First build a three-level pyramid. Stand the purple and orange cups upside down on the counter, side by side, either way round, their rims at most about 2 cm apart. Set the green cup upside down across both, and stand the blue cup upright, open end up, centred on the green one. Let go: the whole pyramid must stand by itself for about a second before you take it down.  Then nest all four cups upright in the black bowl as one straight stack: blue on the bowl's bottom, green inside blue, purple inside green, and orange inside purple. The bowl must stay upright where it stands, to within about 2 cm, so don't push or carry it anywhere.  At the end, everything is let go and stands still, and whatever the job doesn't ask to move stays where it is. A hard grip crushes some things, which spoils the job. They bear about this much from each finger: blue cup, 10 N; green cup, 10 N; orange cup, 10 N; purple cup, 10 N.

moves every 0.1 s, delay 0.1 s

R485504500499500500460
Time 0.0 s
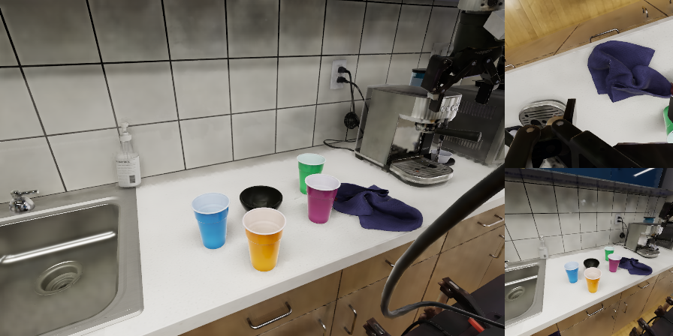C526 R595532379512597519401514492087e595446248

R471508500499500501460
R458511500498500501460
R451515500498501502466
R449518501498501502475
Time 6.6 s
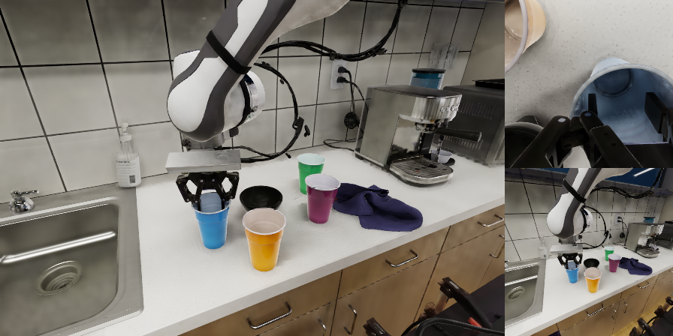C526 R471592378502600498400502491050e550461322

R500511500
R500510500
R500509500
R504488501
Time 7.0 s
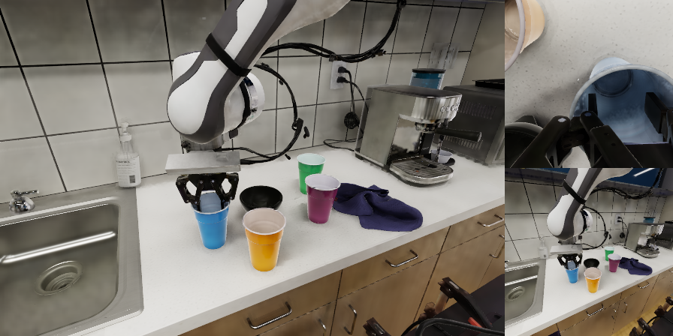C526 R471593378502600499400502491050e550461322

R507465503
R522448507
R536433510
R551427510500499501500
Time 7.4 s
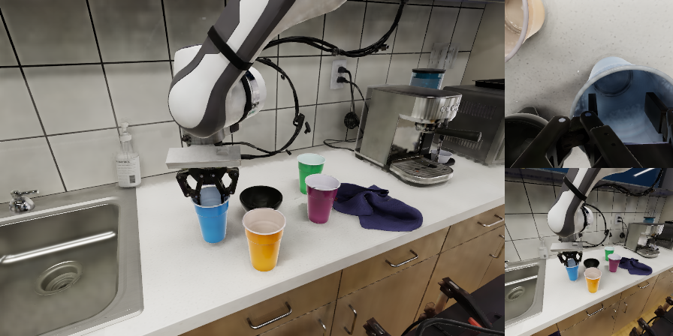C526 R471588381501600501400501492050e552459320

R545443503
R548446500
R553451499499498500500
R560450502
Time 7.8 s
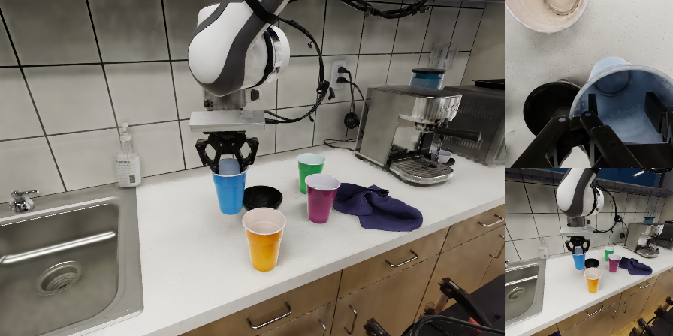C526 R483573387500600503400501493050e560452314

R561453503
R558457502499498500500
R553462500
R537472495499497500500
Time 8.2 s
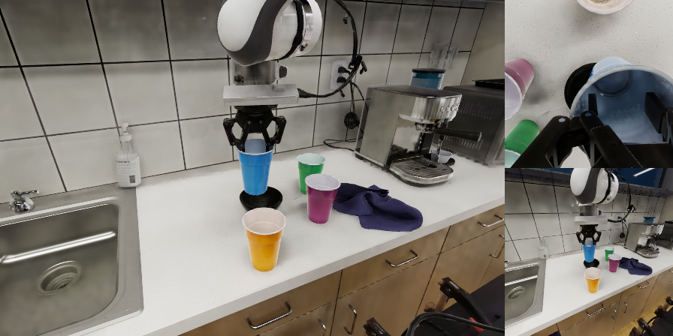C526 R498562393502600504400502493050e567447307

R536476495499497501500
R538478497499497501500
R544477501498497501500
R536479499498497501500
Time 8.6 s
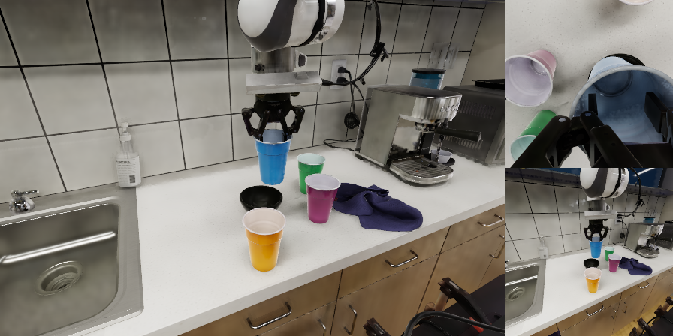C526 R509558396502600505400503493050e571444303

R538480500498498501500
R538482501
R543483503499497501500
R534485500499497501500
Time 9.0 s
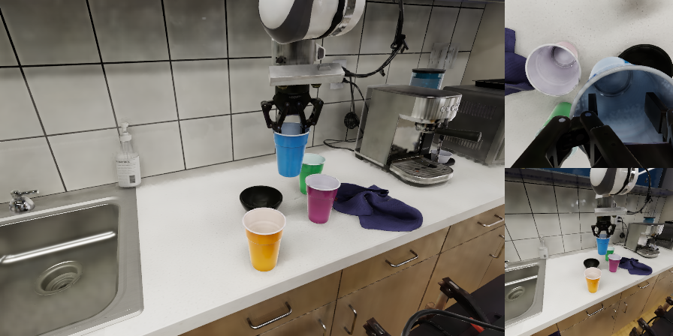C526 R520555400503600506400504493050e574443301

R535487501499497501500
R536488503499497501500
R542489506499497501500
R533490503499497502500
